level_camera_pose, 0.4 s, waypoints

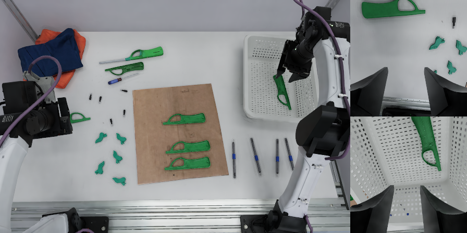R 382 723 465, 3 96 26, 95 5 -30, 43. L -340 718 264, -6 88 48, 99 -1 13, 54. Camera 870, 1 92 39, 100 -1 0
R595681366503596526595505470043 L415680316494588548599499513054

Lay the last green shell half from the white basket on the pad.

R608694374500596527600498505042
